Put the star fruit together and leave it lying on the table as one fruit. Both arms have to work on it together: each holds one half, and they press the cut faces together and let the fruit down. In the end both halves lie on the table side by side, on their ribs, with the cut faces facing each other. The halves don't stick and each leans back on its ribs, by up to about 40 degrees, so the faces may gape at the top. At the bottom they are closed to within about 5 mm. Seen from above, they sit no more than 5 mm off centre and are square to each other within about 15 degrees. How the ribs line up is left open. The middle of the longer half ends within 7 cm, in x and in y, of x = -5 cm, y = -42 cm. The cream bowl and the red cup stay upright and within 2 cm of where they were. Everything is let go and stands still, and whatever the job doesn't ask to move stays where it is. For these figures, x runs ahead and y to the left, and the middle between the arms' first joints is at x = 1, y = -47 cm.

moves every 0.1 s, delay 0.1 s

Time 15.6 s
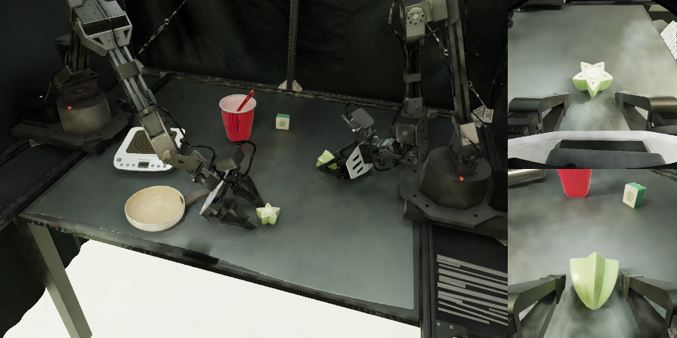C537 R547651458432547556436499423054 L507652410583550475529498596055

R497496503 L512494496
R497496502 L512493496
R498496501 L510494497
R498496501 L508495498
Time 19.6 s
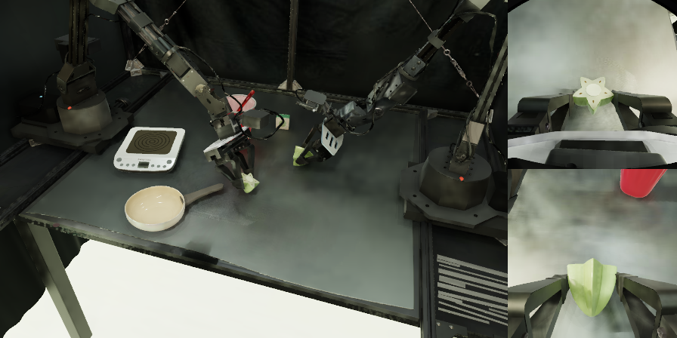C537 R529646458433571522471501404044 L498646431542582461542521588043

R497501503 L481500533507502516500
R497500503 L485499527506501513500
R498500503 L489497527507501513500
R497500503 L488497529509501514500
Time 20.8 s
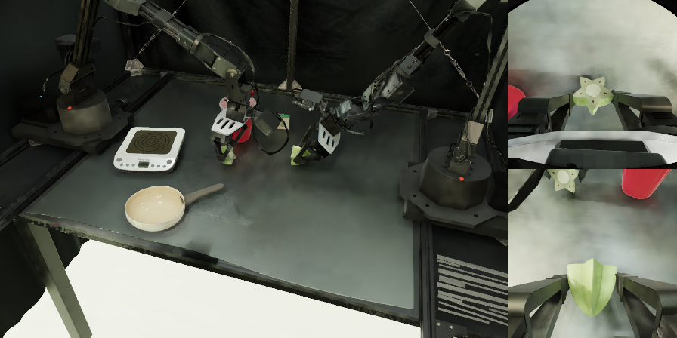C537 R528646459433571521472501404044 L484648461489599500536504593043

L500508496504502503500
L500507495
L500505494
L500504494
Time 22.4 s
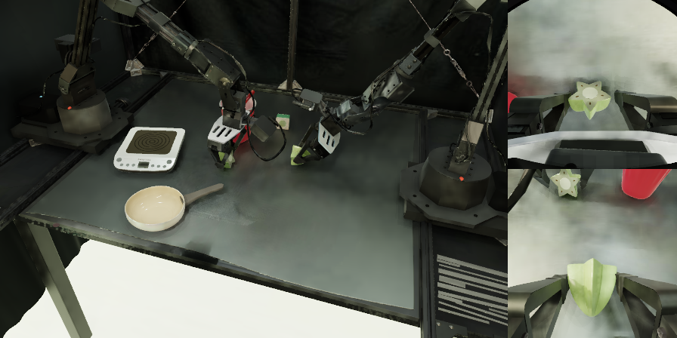C537 R528646459433571521472501404044 L484652460500600500538500593054

L497497500491501478500
L497497500492501478500
L497497500492501478500
L497497501491501478500
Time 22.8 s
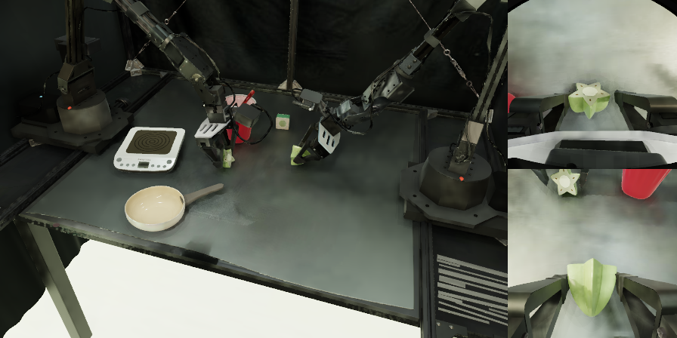C537 R528646459433571521472501404044 L485651459526596489538500593054

L497499502491501478500
L497499503492500478500
L497500504492499479500
L498499504492499479500
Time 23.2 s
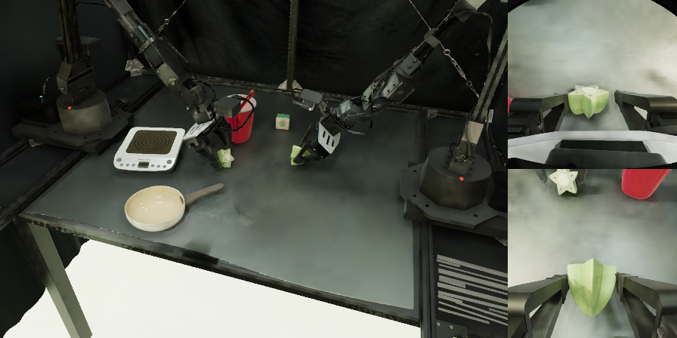C537 R528646459433571521472501404044 L485650459551584479538500593054

L498498502492501478500
L496499502492502478500
L496501503492500479500
L495504505493499480500
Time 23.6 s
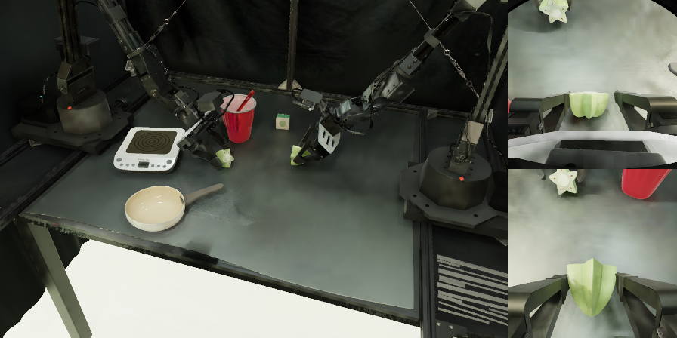C537 R528646459433571521472501404044 L486648458571564471538500593054

L496505506494499481500
L497505506494499482500
L499505504496500488500
L500506504498500493500
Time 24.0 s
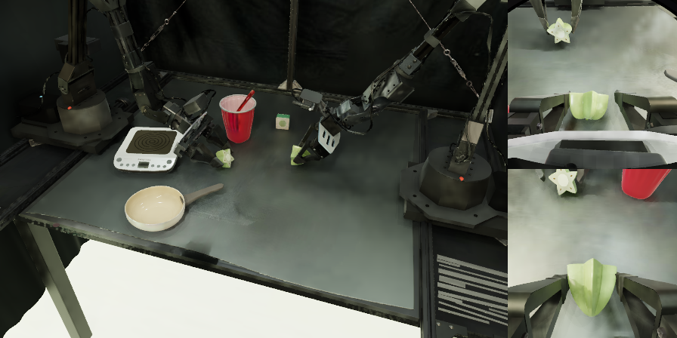C537 R528646459433571521472501404044 L487648458584542466537500593054

L499506506
L498505505
L498505505
L498505505
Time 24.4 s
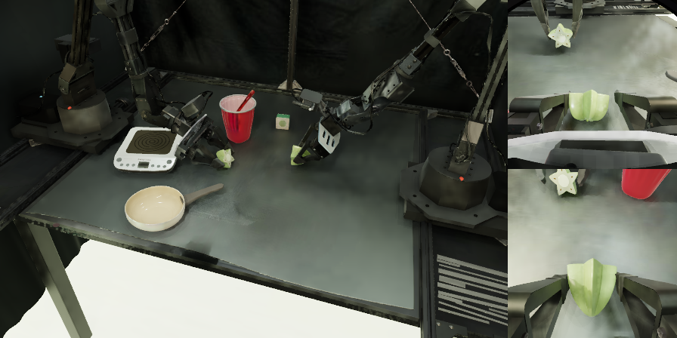C537 R528646459433571521472501404044 L487648458586537465537500593054

L498504505
L497504504
L498503503
L497503501
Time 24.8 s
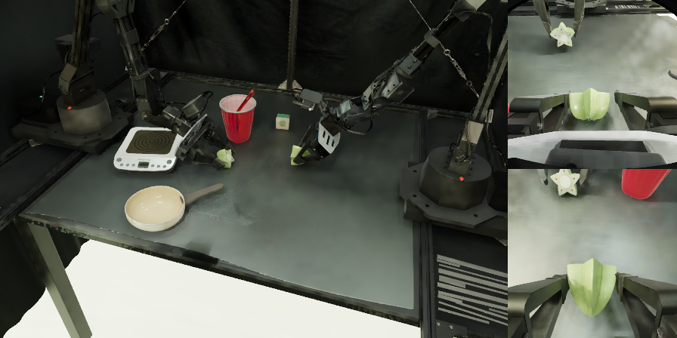C537 R528646459433571521472501404044 L487649459586537466537500593054

L498502502
L498501501
hold
hold
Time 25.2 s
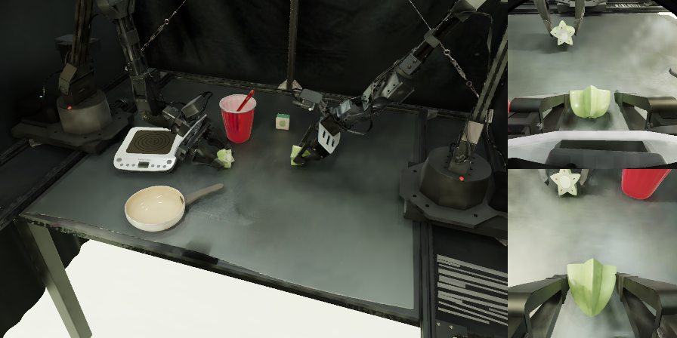C537 R528646459433571521472501404044 L487649459586538466537500593054

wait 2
L498494500501499501500
L496488501
L491475501500499501500
L486466501500499502500
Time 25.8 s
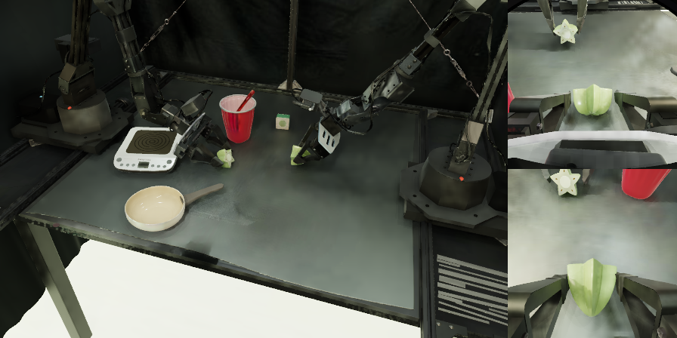C537 R528646459433571521472501404044 L486648460586540468535499594054

L482475503501498503500
L480488507502497505500
L487504505502497504500
L494512502501498503500
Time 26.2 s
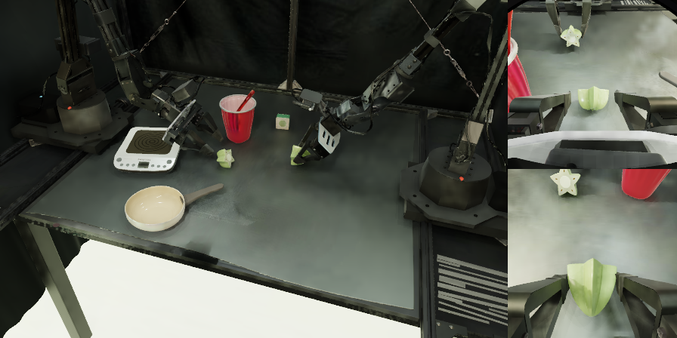C537 R528646459433571521472501404044 L480642463585545472532499595054

L499515500
L499515499500499502500
L500511499
L501509498
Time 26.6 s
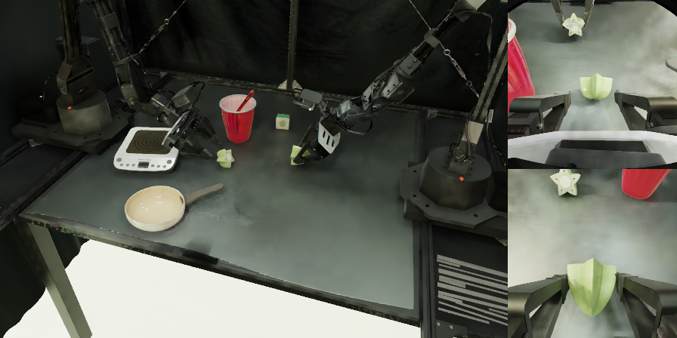C537 R528646459433571521472501404044 L479646464584547474530498595054

L502508498500500501500
L503508497
L505507498
L505504497
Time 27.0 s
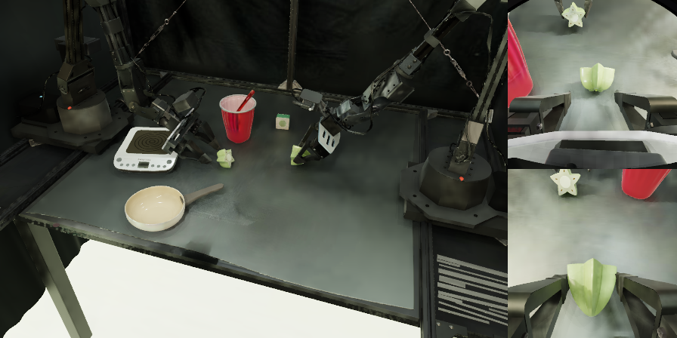C537 R528646459433571521472501404044 L478650464583549475530498595054

L504501496
L504499497
L504499497
L505498497
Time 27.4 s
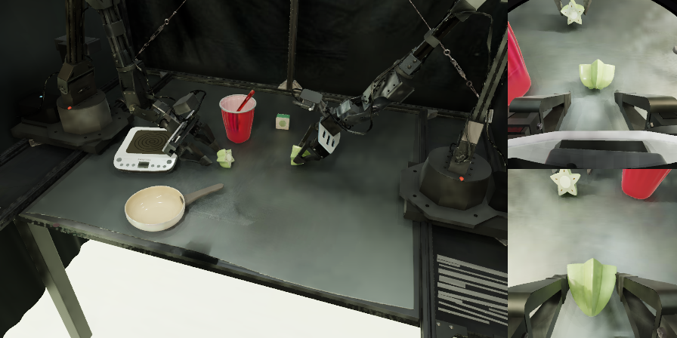C537 R528646459433571521472501404044 L478651464583549475531498595054

L504498497
L504498498
L502499498
hold
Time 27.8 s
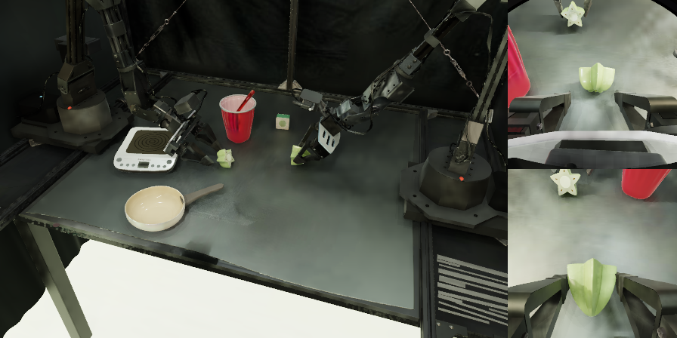C537 R528646459433571521472501404044 L479651464584548474530498595054

hold
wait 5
L500499499499499499500
L500499497499500497500
L503498496498500495500
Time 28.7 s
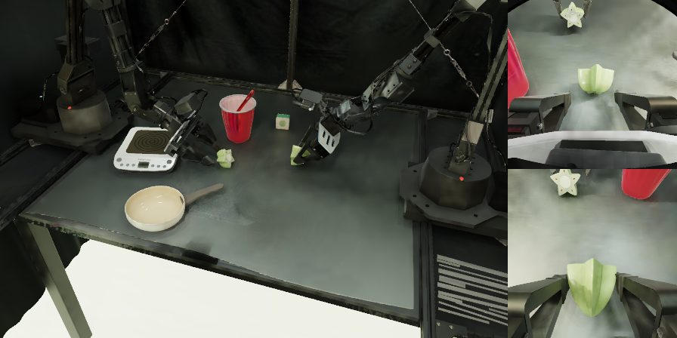C537 R528646459433571521472501404044 L480650463584547474530499595054

L506498497498500495500
L508498497498499496500
L509498497499500497500
L509499498500500497500
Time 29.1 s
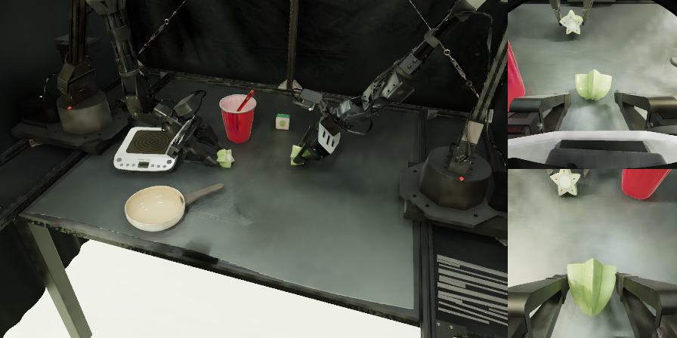C537 R528646459433571521472501404044 L482650462586543473530499595054

L509499498
L508499499499500498500
L508498499
L505499501
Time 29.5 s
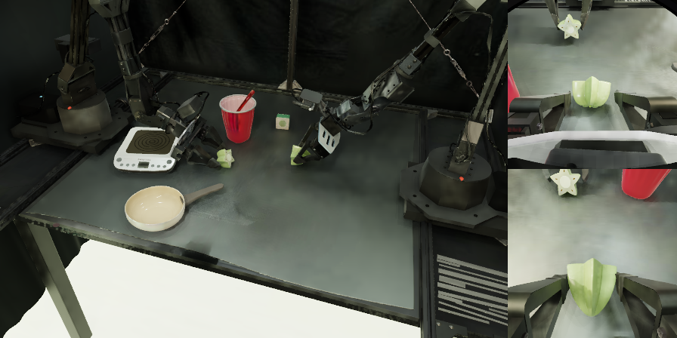C537 R528646459433571521472501404044 L484650460587540472531499595054

L503500503
L502499503
L502499503
L502499504
L502499504
L502499504
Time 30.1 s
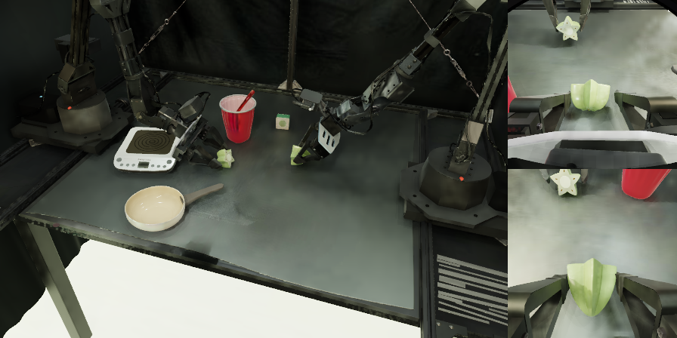C537 R528646459433571521472501404044 L485650460587540472531499595054

L501499501
hold
hold
L500499500500500499494
L500499499500500499494
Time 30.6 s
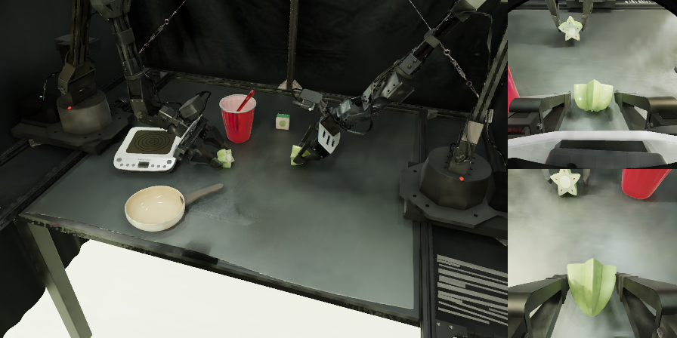C537 R528646459433571521472501404044 L485650461588540473530499595053

L500500499500500499489
L499501501501500500489
L499501500501500500489
L499501499500500500489
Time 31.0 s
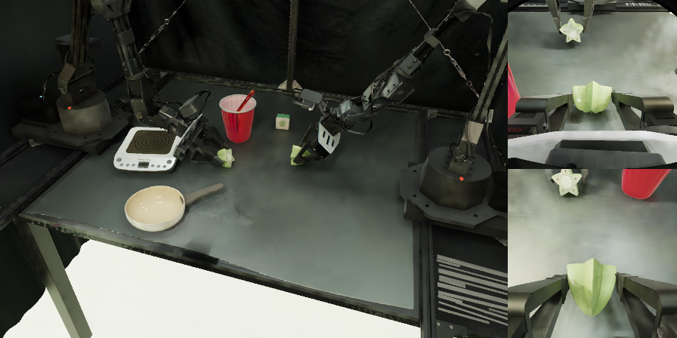C537 R528646459433571521472501404044 L486649461588539473530499596046

L499501500500500500494
L499501500500500500494
L499501500500500501494
L498502500500500501504
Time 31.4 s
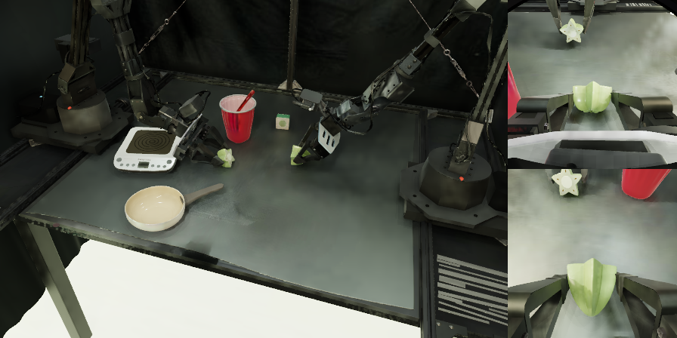C537 R528646459433571521472501404044 L486649461588539473529500596045

R492500498 L499499499501500504500
R482499496501500500500 L498496498502499507500
R469499493501498500500 L498494496503499511500
R461499492501498501500 L499492495504499512500
R458499493500498501500 L501489494504499512500
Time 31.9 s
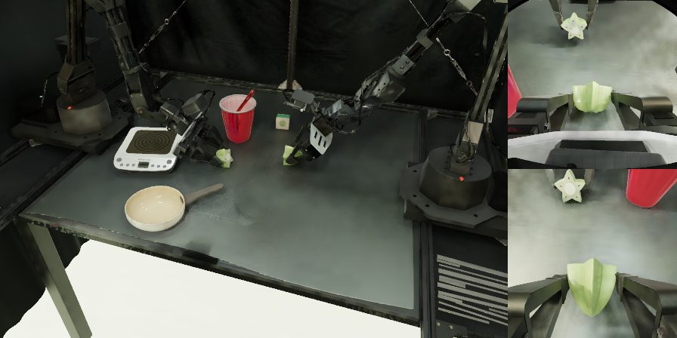C537 R522646458433571521472503404044 L485649461584549476528499596045

R457500493500498501500 L503490494503499512500
R458500494500498501500 L505490495502499511500
R461500495 L506491496502499509500
R468499496499499502500 L506491496501499507500
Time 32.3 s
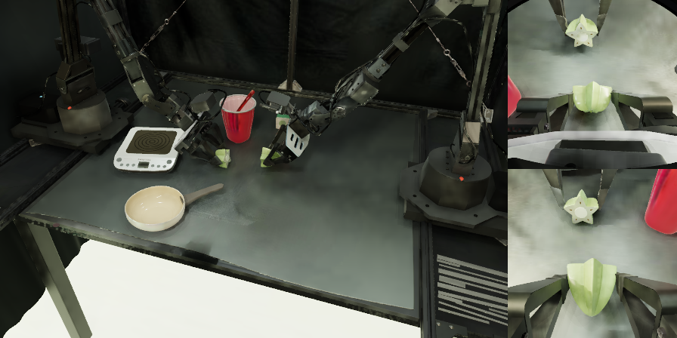C537 R508646457432570520474503403044 L484649460575563480527499596045

R473499497 L506492497500499504500
R478499498 L506492497
R480498498 L505493498500499500500
R483498497500500501500 L507491498
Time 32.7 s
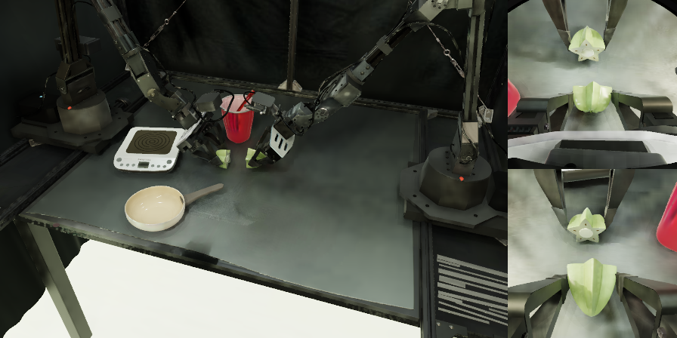C537 R500647457431570520474502403044 L484649459570569481526499596045

R485498497 L506491498499500500500
R486497498 L505492497
R487498498 L505492498
R489497498500499502500 L503496500
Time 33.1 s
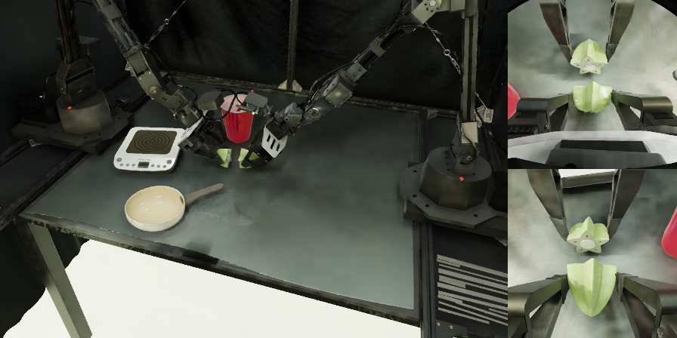C537 R496647457431570520474502404044 L485647459570569481527500596045

R490498497 L502498501
R490496497
R492496498
R494496497
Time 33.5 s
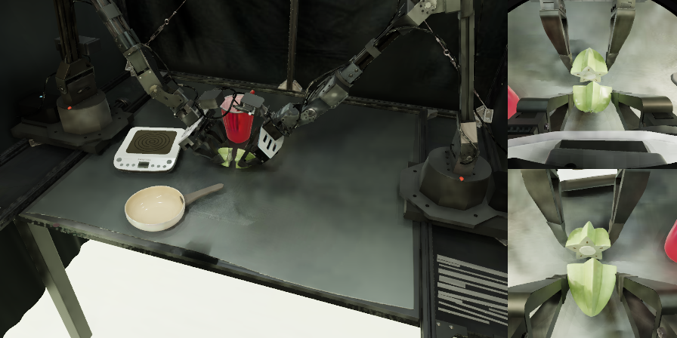C537 R494647457431569520474501403044 L486647458570569481527500596045

R494496497
R495497497
R495496497
R497497498
